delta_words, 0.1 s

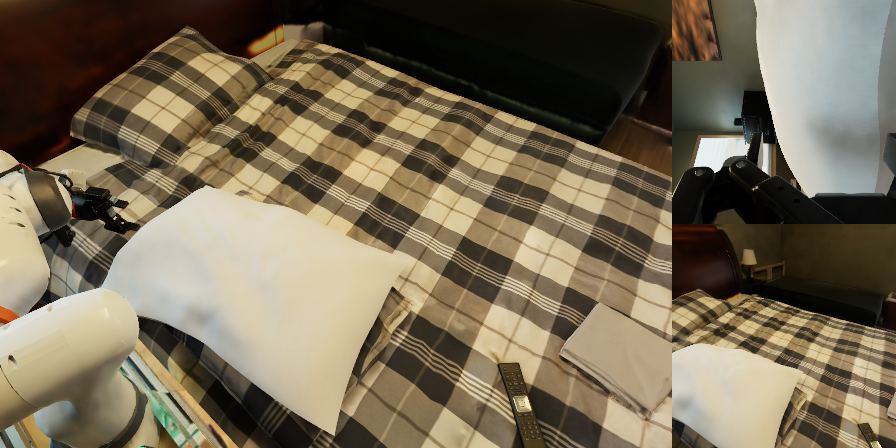R -525 779 670, 97 4 -25, -4 100 0, 87. Camera 1230, 0 77 64, 100 0 0

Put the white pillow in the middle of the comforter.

R right 38 near 20 cw 5 tipright 1 close 1
